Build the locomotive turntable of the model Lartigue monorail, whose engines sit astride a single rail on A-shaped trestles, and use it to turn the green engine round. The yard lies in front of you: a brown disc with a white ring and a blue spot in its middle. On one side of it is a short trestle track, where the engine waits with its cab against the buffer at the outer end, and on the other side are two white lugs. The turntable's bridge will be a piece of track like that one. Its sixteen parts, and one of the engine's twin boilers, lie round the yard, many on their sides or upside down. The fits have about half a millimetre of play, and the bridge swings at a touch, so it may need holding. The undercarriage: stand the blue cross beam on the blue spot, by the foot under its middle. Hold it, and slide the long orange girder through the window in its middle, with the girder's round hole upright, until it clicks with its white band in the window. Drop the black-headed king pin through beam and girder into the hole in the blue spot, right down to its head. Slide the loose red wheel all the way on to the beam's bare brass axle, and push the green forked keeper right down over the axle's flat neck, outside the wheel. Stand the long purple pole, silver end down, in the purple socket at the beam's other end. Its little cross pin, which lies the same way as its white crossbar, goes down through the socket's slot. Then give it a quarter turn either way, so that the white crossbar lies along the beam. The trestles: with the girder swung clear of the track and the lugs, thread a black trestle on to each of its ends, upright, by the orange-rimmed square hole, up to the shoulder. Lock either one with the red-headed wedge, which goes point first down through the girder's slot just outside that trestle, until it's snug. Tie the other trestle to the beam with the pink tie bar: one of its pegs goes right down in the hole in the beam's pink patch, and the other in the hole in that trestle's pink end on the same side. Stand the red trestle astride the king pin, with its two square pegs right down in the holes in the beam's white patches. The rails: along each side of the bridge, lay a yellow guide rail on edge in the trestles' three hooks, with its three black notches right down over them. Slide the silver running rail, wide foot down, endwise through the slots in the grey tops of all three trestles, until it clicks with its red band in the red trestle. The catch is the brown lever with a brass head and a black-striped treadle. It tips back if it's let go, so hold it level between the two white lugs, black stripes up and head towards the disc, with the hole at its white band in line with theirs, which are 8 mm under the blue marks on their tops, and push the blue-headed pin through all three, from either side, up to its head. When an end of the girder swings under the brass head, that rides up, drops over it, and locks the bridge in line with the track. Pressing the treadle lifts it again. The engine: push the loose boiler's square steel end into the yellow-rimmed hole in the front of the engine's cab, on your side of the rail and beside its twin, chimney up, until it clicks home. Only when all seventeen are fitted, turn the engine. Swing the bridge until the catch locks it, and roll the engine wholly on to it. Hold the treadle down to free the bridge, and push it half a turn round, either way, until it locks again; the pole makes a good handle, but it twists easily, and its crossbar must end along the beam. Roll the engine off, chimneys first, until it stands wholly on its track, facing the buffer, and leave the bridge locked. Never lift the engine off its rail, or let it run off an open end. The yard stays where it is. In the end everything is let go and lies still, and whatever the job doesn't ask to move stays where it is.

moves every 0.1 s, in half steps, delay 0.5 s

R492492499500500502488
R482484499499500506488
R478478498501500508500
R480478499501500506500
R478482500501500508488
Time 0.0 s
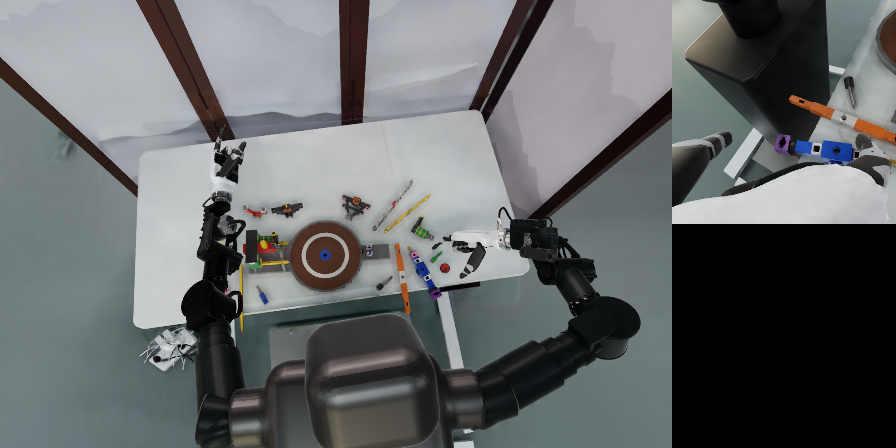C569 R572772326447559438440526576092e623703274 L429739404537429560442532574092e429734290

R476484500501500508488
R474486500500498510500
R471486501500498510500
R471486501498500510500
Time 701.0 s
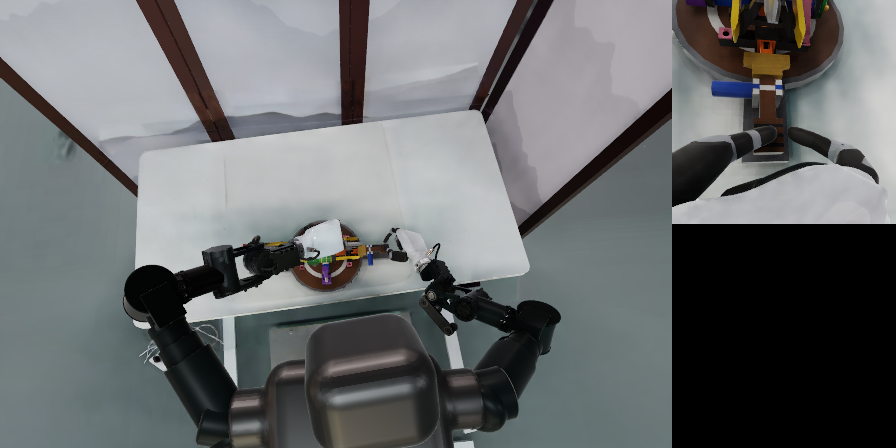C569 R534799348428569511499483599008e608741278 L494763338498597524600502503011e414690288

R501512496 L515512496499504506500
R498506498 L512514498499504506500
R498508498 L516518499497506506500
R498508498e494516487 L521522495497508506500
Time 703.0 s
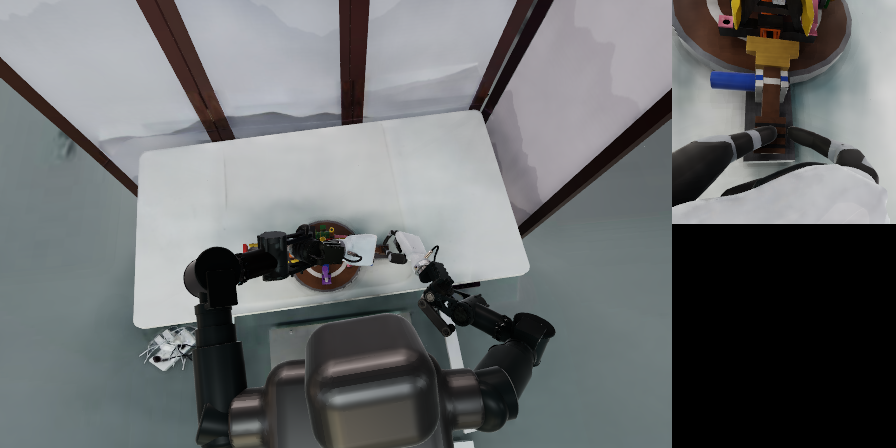C569 R533803348428569511499483599008e606747273 L512781335481597516595522479009e438697299

L505510507499504504500e506520503
L503510507e504522503
L502512502498500502500
L501510504498502502500
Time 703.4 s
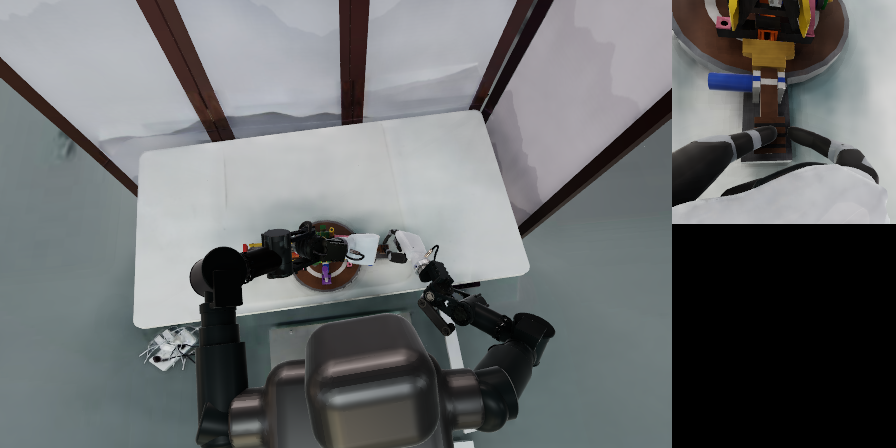C569 R533802348428569511499483599008e606747273 L512783336480597516594523476009e441699300

Re497508491 L503508505
Re497508491 L502508502
R499504494 L500506502
L499506506
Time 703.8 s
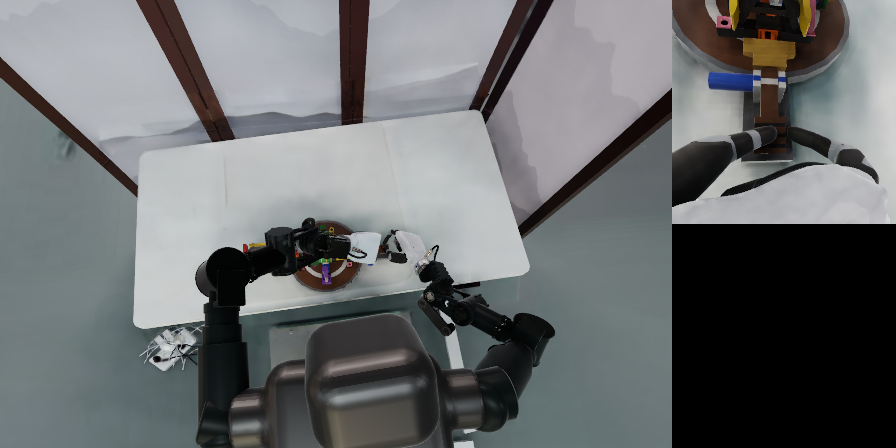C569 R534802348428569511499483599008e605747272 L513784337479596516593525474009e442701300

L499508508
L501508506500500502500
L501506506
L501506506
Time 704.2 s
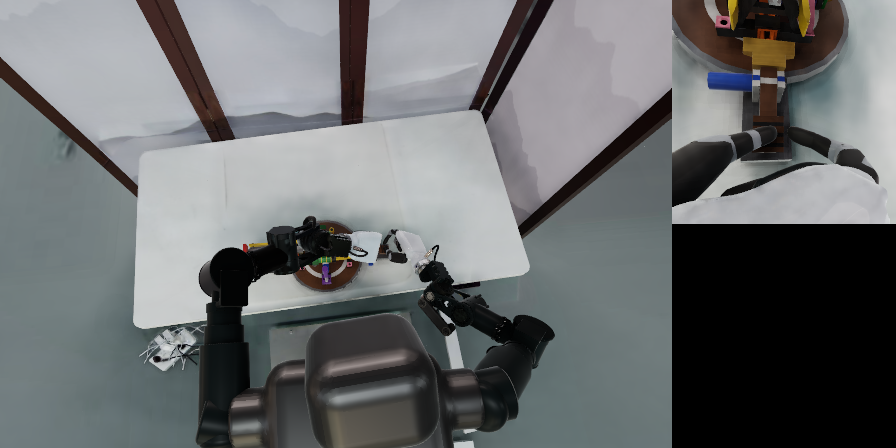C569 R534803348428569511499483599008e605748272 L514785338478596515593525473009e444702300

L499508506
L500506502
L500504500
hold
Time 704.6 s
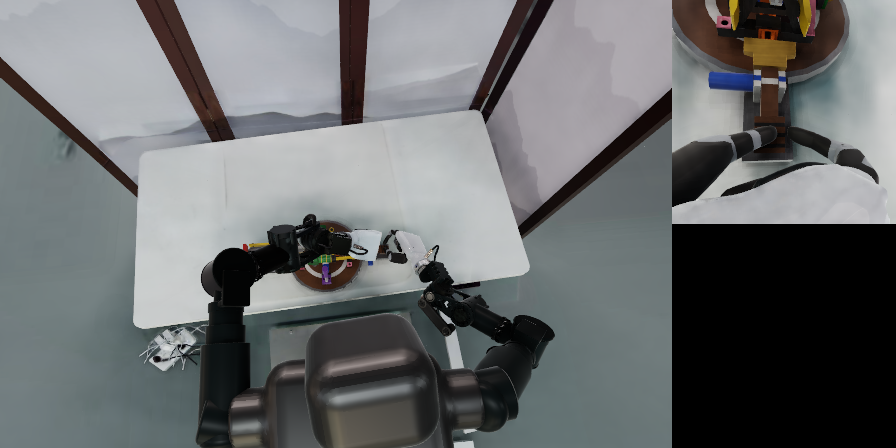C569 R534802348428569511499483599008e605748272 L514786340478596515593526473009e444703300

hold
hold
L501502508500498500500
L500502514500494500500
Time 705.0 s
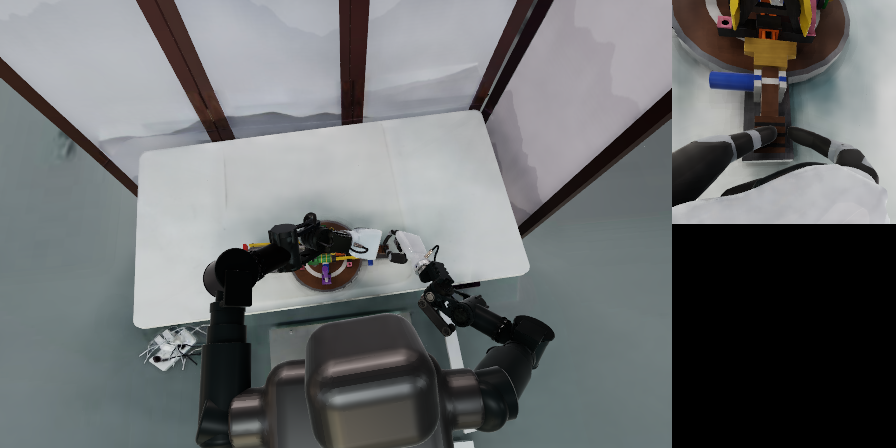C569 R534802348428569511499483599008e605748271 L514786340478596515593526473009e445704300

L501500520500488500500
L502500527500486500500
L503500521500490500500
L499500518500490500500
L496500524498486500500
L495500530500484500500
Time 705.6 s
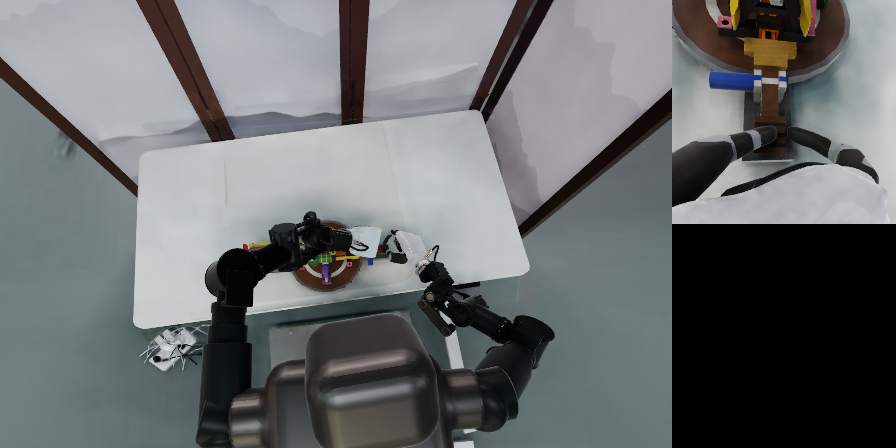C569 R534802348428569511499483599008e605748271 L514787343477596515593526476009e446704301

L497500520500490500500
R500498500 L497500518500490498500
R500494500 L492500523500486498500
R500492500 L490500527500484500500
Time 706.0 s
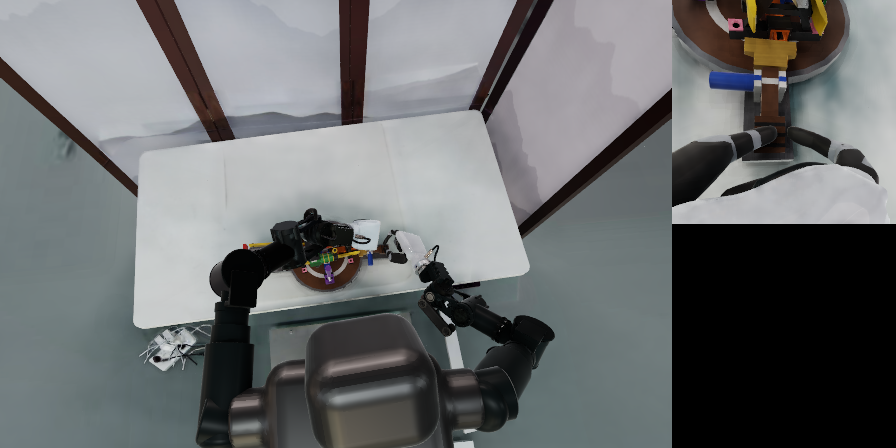C569 R534802348428569511499483599008e605748271 L513787347476596512595526484009e448705301

R502492502 L493500519500488500500
R502492502 L491500519500488500500
R501490504 L486500522500486500500
R499488504 L484500526500484500500
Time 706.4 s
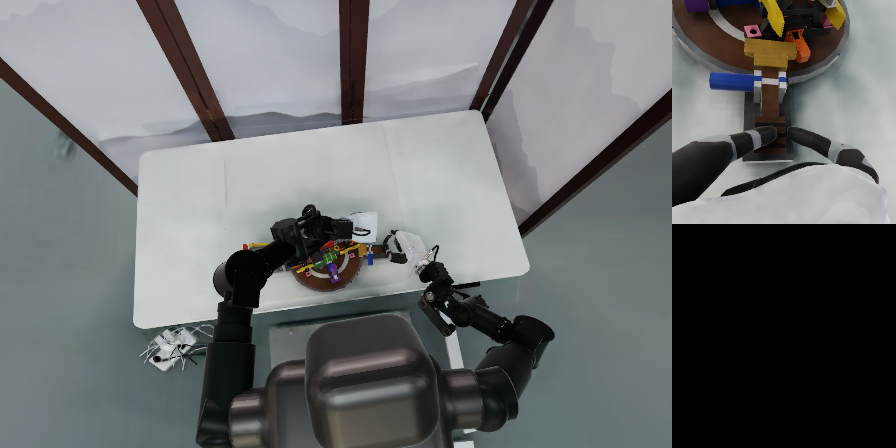C569 R533802348428569511499483599008e605748271 L512787352475596510596526492009e449707301

R499490504502502502500 L489500518500488498500
R502488502 L487500516500488498500
R502486500 L483500519500486500500
R502486500 L476500522500484500500
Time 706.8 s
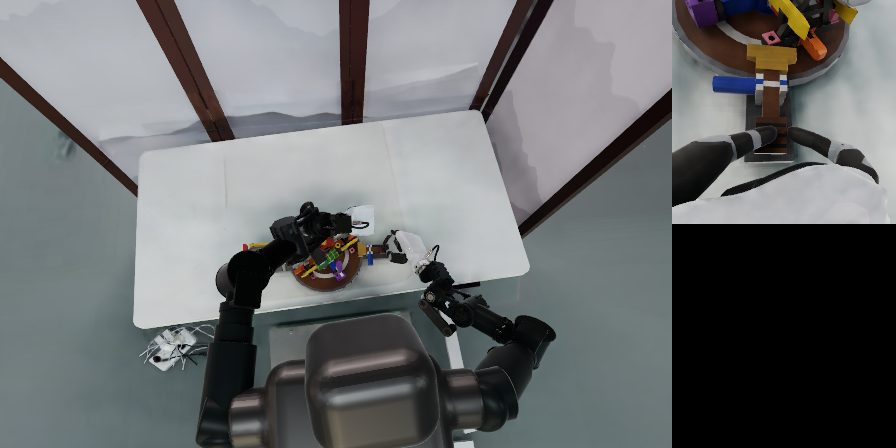C569 R533801348428569511499484599008e606748271 L510787356474596507596526501009e450708301

R502490502 L483500516500488500500e492512499
R501482504 L484500514500488500500
R503472505 L477504515500486500500
R505466507 L473502516500484500500
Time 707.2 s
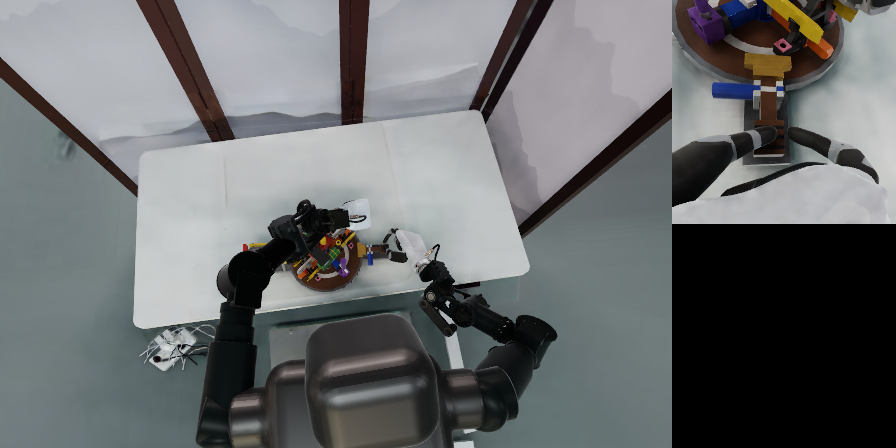C569 R533799348428568512500483599008e606747271 L507787360474596505596526510009e450709300

R505470505 L478500513500486500500
R511476510 L480500511500488500500
R518480515 L482500509500490500500
R521480520 L481500507500490500500
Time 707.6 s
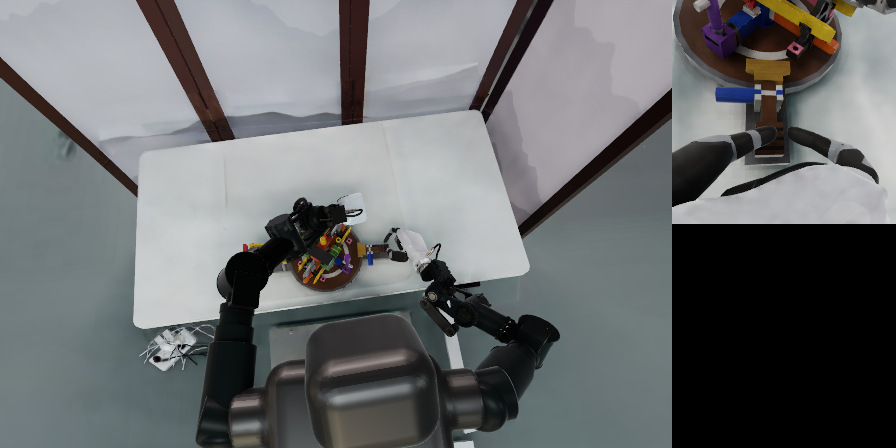C569 R534796348428568511500483599008e607746272 L504786363473596503595526519009e449711300

R521480518500502498500 L481500507500490500500
R521480518 L481500507500490500500
R516484515 L485500506500492498500
R507490509 L481500503500490498500
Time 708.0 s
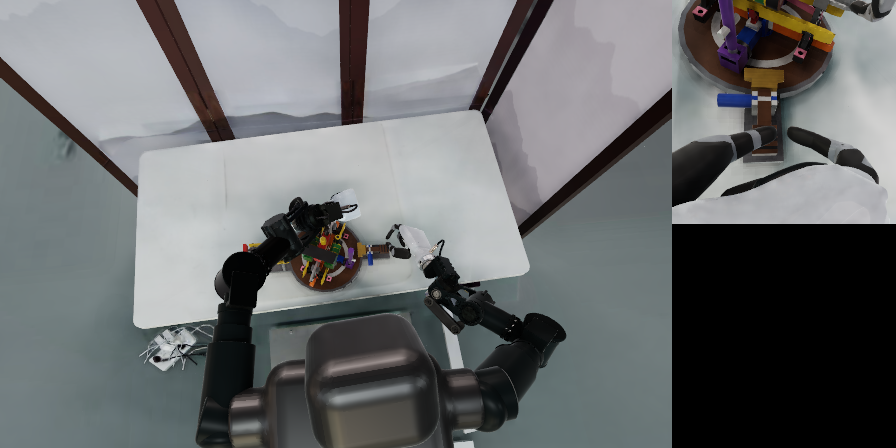C569 R535791349428568511500484599008e609744272 L499787366473596500593526527009e448711300

R503496505 L473500504500486500500
R502498502 L469500505500484500500
R502498502 L477500504500488500500
R502498502e503488509 L476500500500488500500
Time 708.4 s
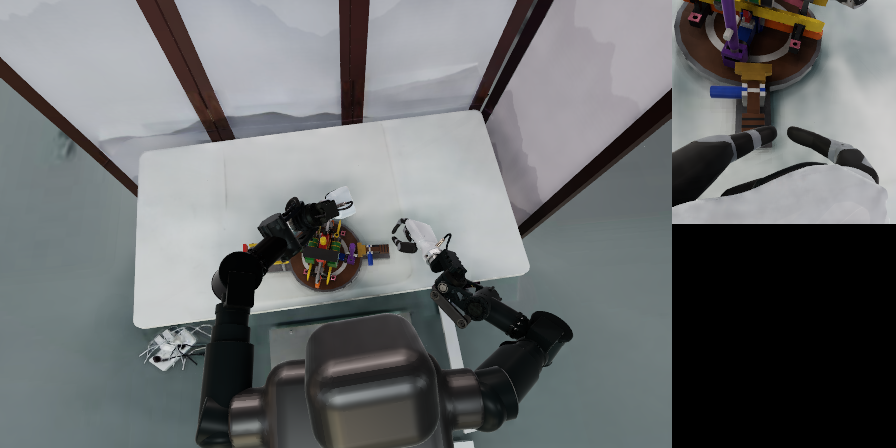C569 R539788352428569512501484599008e611741273 L496787367473596499591526533009e446711300

R502498502e505488509 L472500497500486500500
R503492507 L468502497498484500500
L476502498498488500500
L476502496500488500500
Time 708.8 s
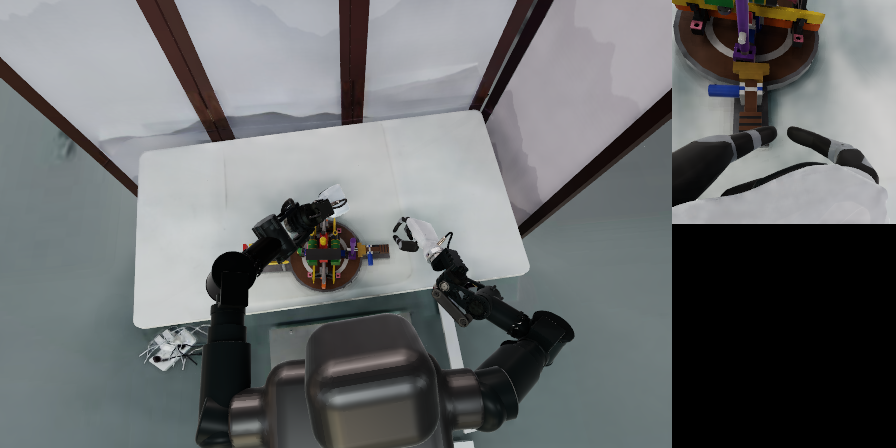C569 R539787352428569512501484599008e612740273 L491786368473596497587526542009e443711300

L473500494500486500500
L469500491500484500500
L477500494500488500500
L477502492500488500500
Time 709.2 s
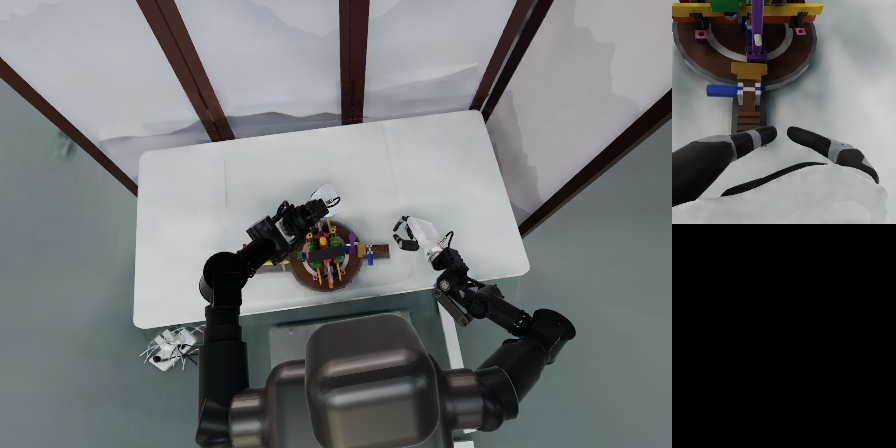C569 R540787353428569512501483599008e612739274 L486786368474596494583526550009e440711300

L474502488500484500500
L472502485498484500500
L478502488498490500500
L480502487500488500500
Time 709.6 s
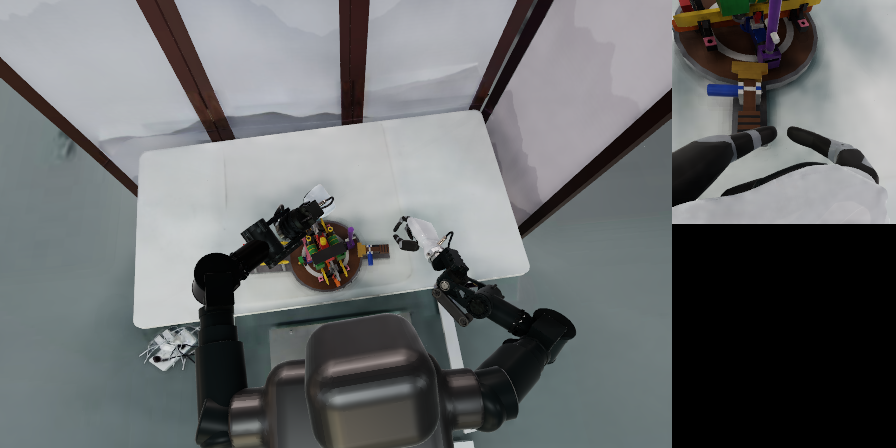C569 R540787353428569512501483599008e612739274 L481786366475596492578525557009e436711299

Re503490509 L477502482500484500500
Re503490509 L475502480498484500500
R499494506 L480502485498490500500
L483502483500490500500e481516491
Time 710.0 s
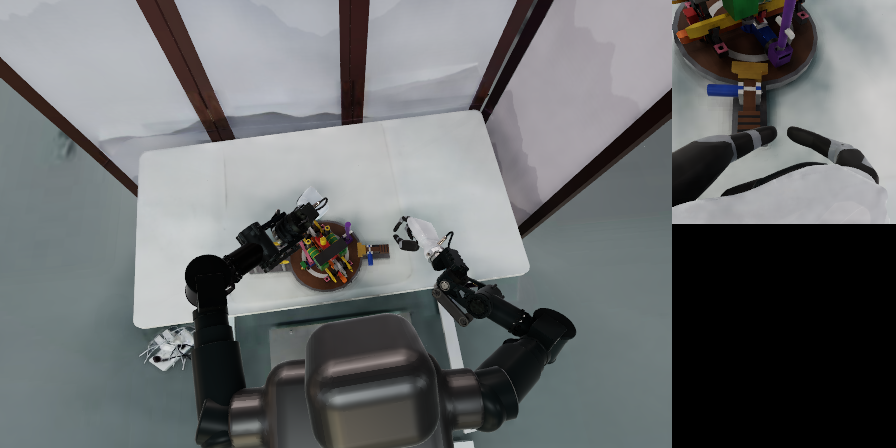C569 R540787353428569512501483599008e612739274 L477786364476596489572525565009e432711298

R498504498 L481502479500486500500e479518491
L480506474498484500500
L485504479498488502500
L487504480500490502500
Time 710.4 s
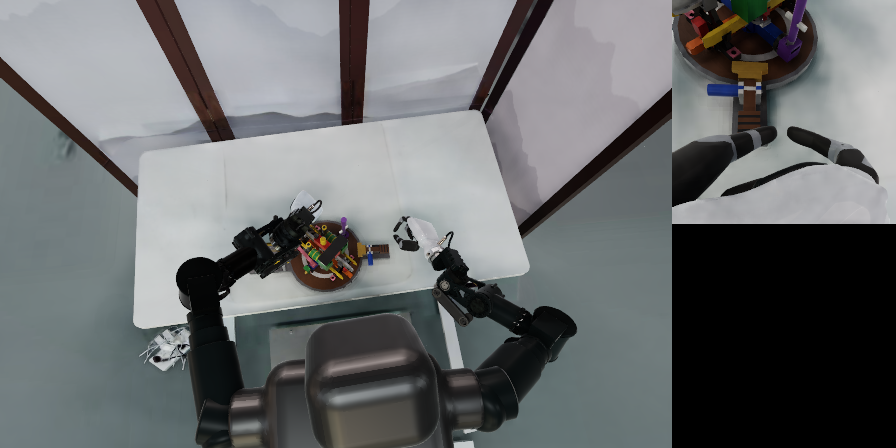C569 R540787353428569512501483599008e612738275 L473786361477596487565525571009e428712296

L489502480500490500500
L489502480498490500500
L491502482498490500500
Re503490509 L492502485500492500500
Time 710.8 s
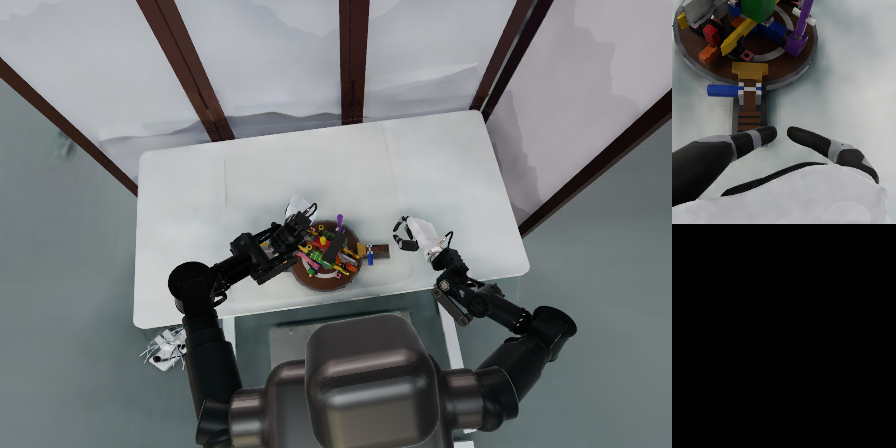C569 R540787353428569512501483599008e612738275 L470786358479597485558525577009e425714295

Re503488509 L494502485500492500500
R501494504 L494502485500492500500
L496502487498494500500
R499502496 L496502489498494500500
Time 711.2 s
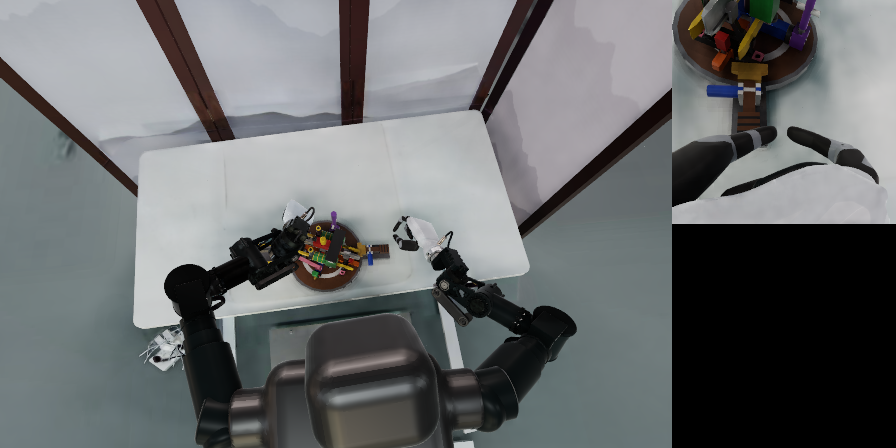C569 R540787353428569512501483599008e612738275 L468786354480596483552525581009e423716294

R498502498 L498500489e527404523
L499492492502498502500e526428516
L504486499
L504490499502498500500
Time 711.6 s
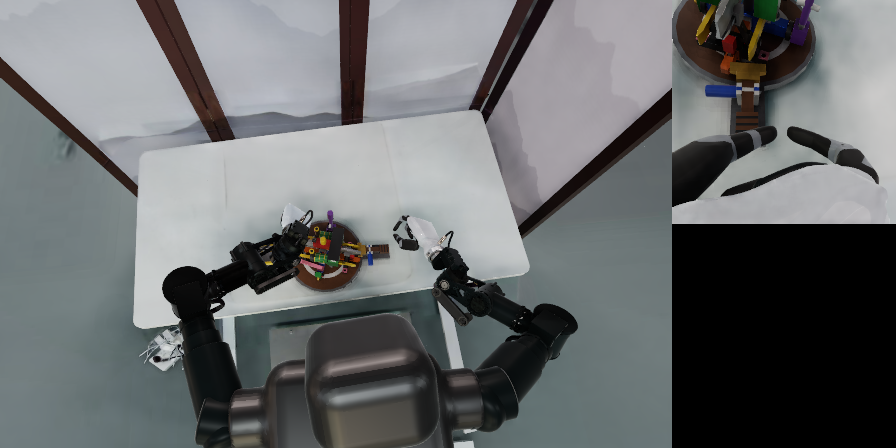C569 R540787353428568512501483599008e612737276 L467787351481596482547525584009e422715293

L501496494500496500500e523462506
L503492496502496500500
L504490499
L505494497502498500500
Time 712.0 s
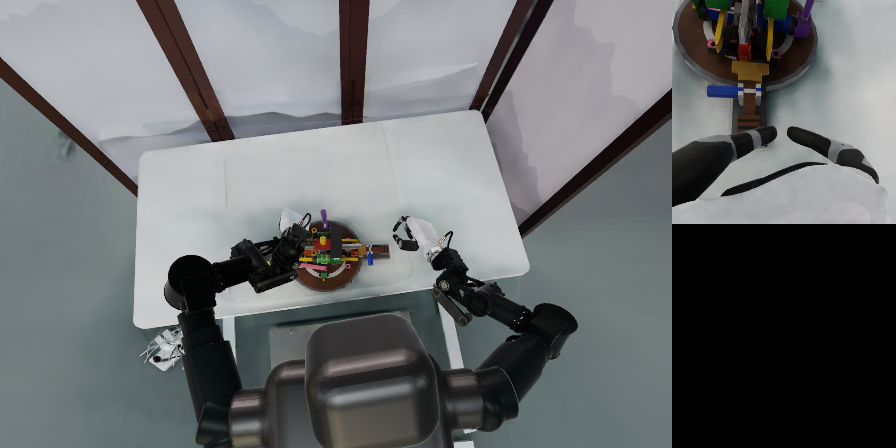C569 R539787353428569512501483599008e612736276 L466788349482596480544526586009e426704296

L501498494e524472504
L503494494500498500500
L505494495
L503496494502496500500
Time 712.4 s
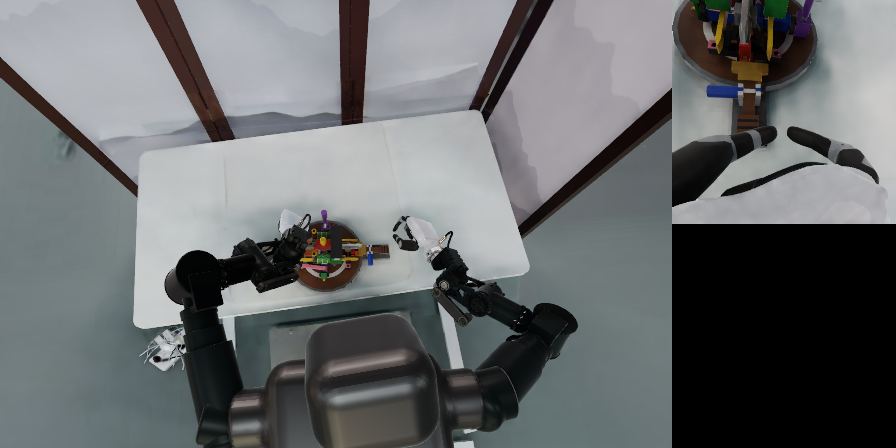C569 R539787353428569512501483599008e612736276 L465787348482596480542526587009e429698297

L501498494e528472503
Re501492506 L504496499
Re501492506 L506494501
R500494502 L502498500
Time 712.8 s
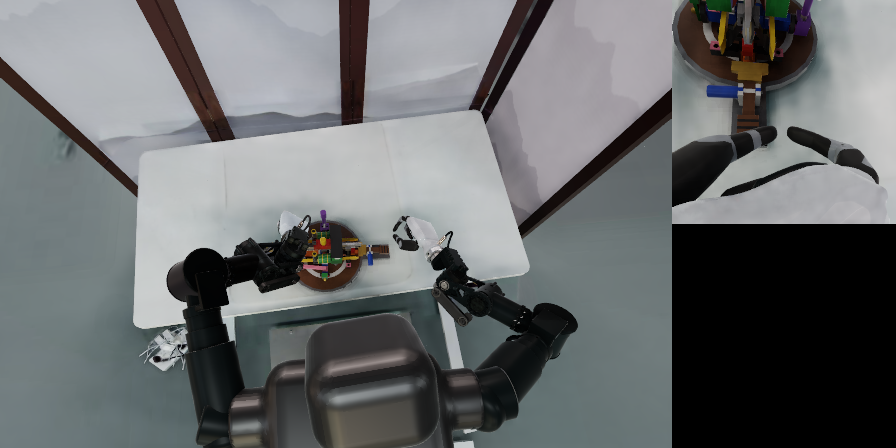C569 R539787353428569512501483599008e612736276 L465787346483596480540526588009e432694297

hold
R499502496
hold
hold
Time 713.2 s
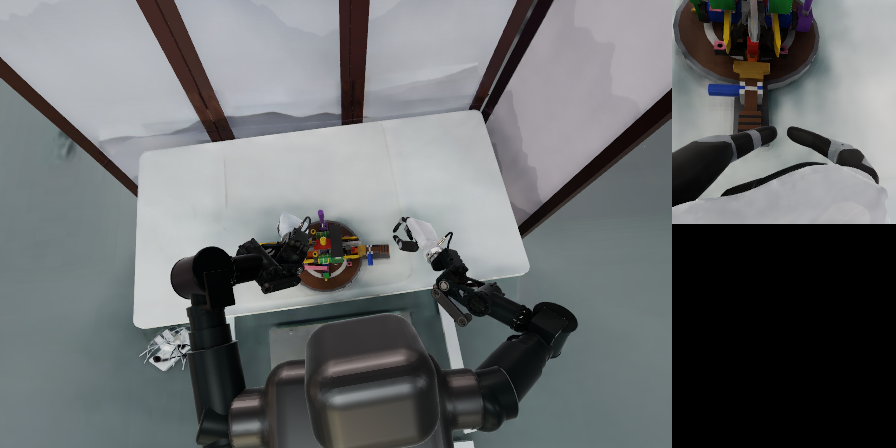C569 R540788353428569512501484599008e613736277 L465787346483597480538525589009e436691298

hold
hold
hold
hold
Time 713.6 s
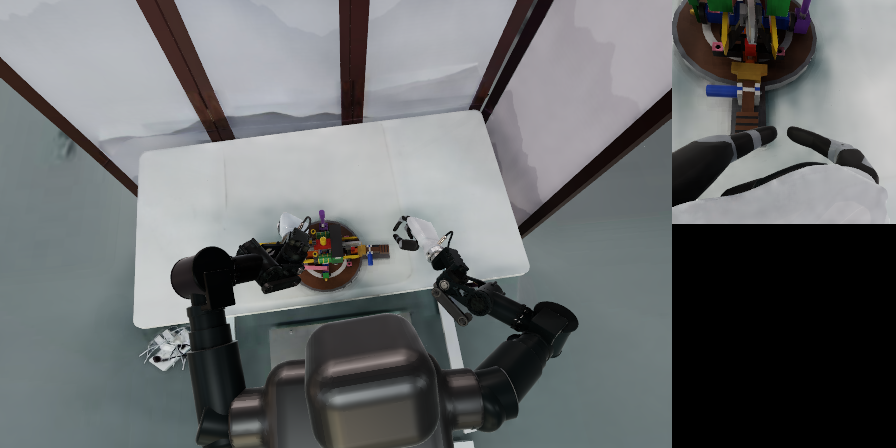C569 R540787353428569512501483599008e613735277 L465787346483597480538525589009e436691298

L501490504
L503480509
L503466517502504500500
L505458521504508499500e520452491
L511458518509520497514e518446487
L522456514512532498514
L522464504511534498517
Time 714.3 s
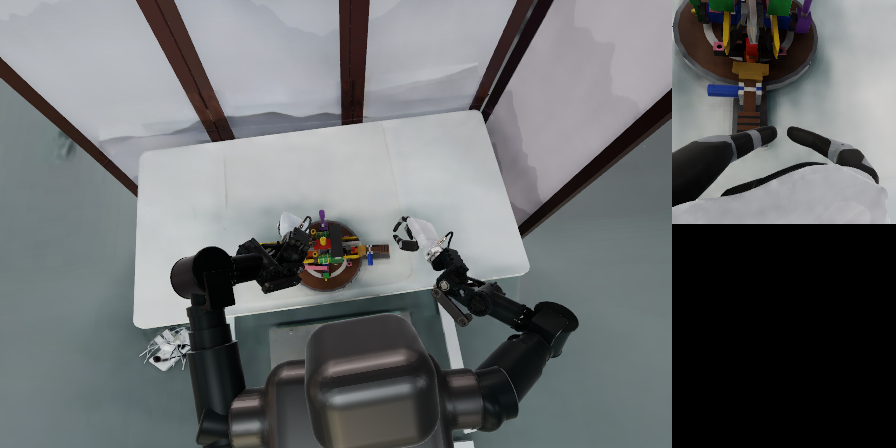C569 R540787353428569512501483599008e613735277 L466786346483596480539525589009e436689297

L519468497511532496513
L524470492511532496507
L526472490511532498500e498472486
L528474490511532498500e502472486
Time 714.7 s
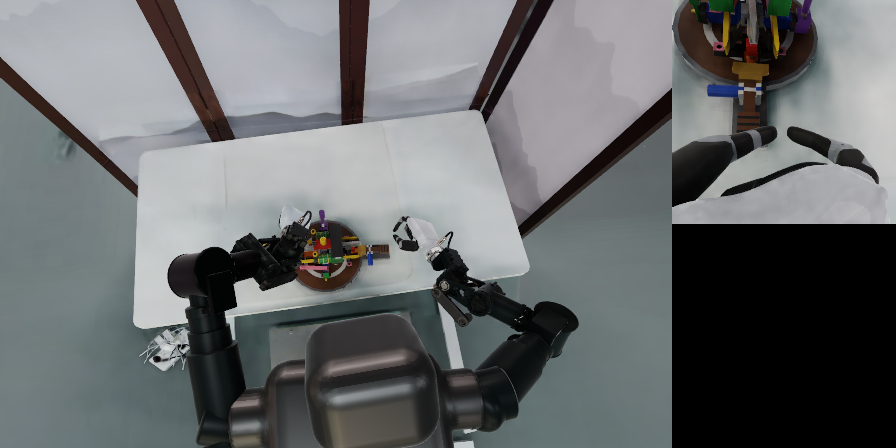C569 R540787353428569512501483599008e613735277 L468779349482597485549522585013e437682295

L532472489511532496500
L531474487511532496500
L527478486511532498500
L527482486511532498500
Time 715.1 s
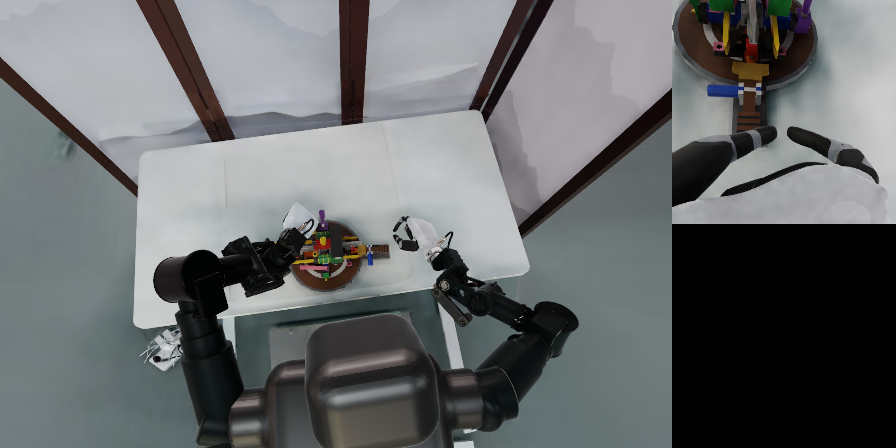C569 R540787353428569512501483599008e613735277 L473773348483598497569514571026e434677293

L527482486511532496500
L524488488509532495500
L522492491509530497500
L517502497511530498500
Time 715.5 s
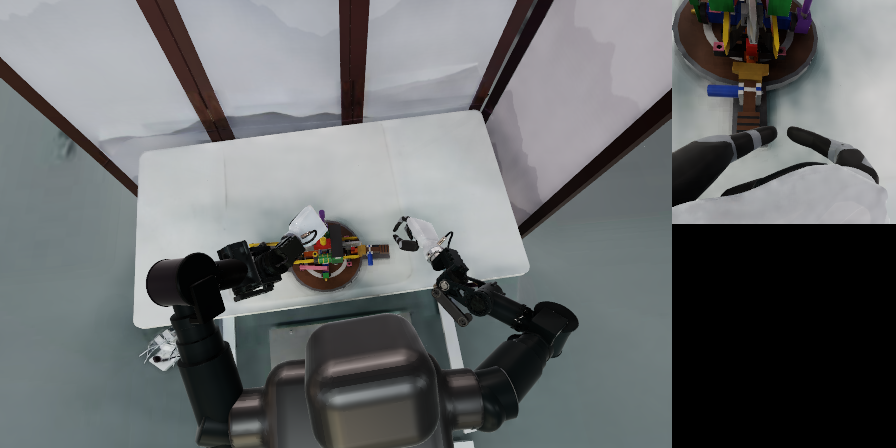C569 R540787353428569512501483599008e613735277 L480768345486599509585507553026e433673290

L514512498511532496500
L504530501507522497500
L497542504502512498500
L499542504e481546515
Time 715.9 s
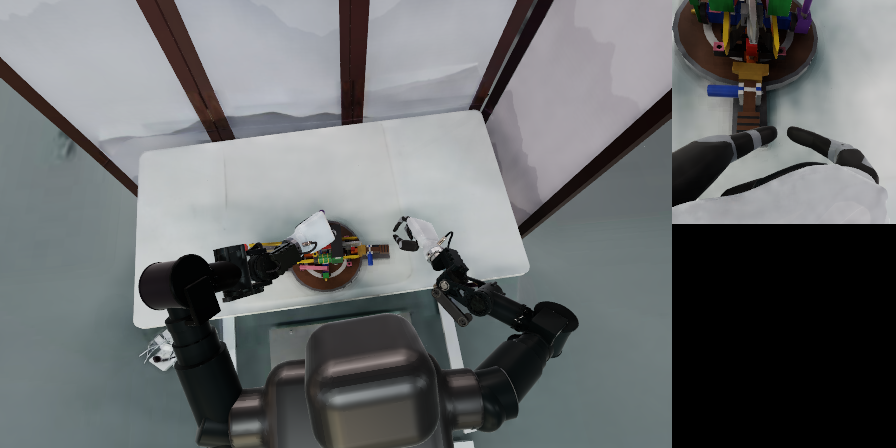C569 R540787353428569512501483599008e613735277 L486764342492598519595502530026e431672289

L499536504e480542511
L484522501
L476510500
L465502500
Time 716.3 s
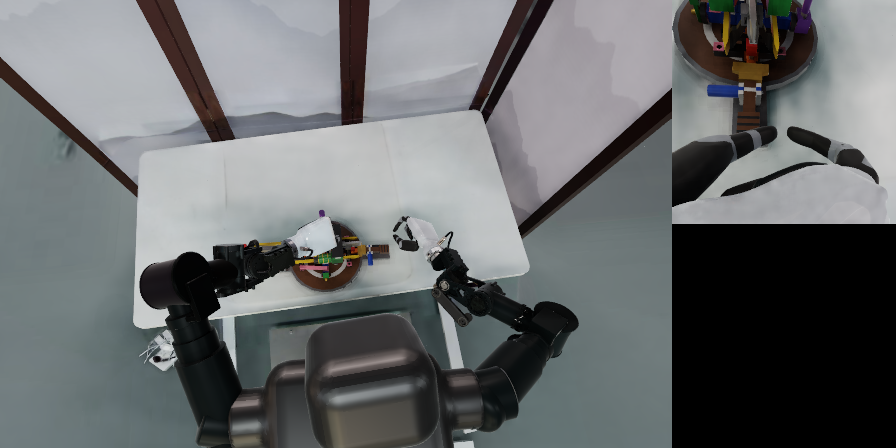C569 R540787353428569512501483599008e613735277 L488767342499596527599498511026e430676291

L458502497e456510483
L448502498e445512477
L439502498
L438502498
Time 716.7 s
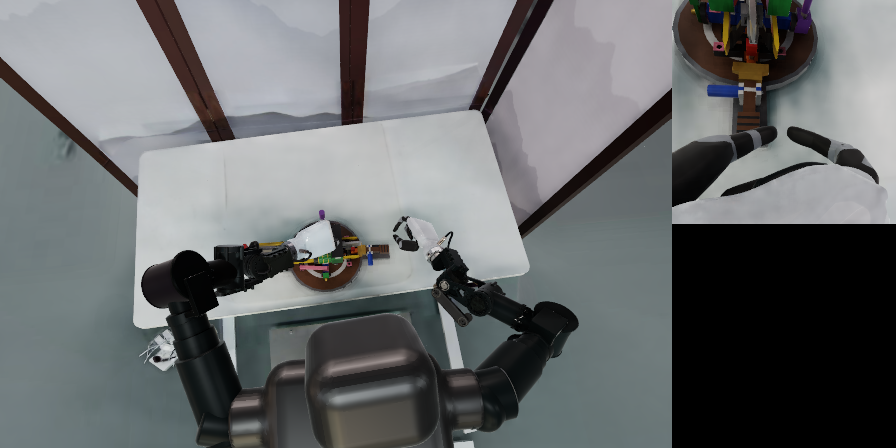C569 R540787353428569512501483599008e613735277 L487773342499596527600498509026e426683292

L439502498
L437502500e447514467
L437500500e443518462
L431502499
